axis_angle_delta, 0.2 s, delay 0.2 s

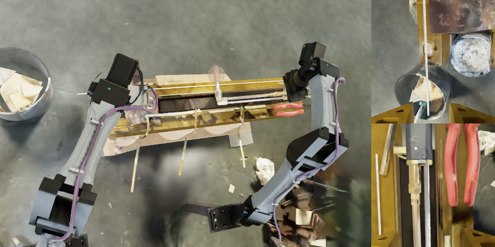R 406 -543 125, -1 -40 -92, -100 -2 2, 39. L 427 91 123, 30 -11 -95, -95 0 -31, 21. Camera 170 189 973, 17 -34 -93, -15 -94 32

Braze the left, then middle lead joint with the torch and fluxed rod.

right position: 0.0 0.0 0.0; rotation: 0.91 -0.29 0.29 0.2; gripper: 4.0
left position: 0.2 -0.2 -0.1; rotation: 0.12 0.94 -0.32 0.4; gripper: 2.2
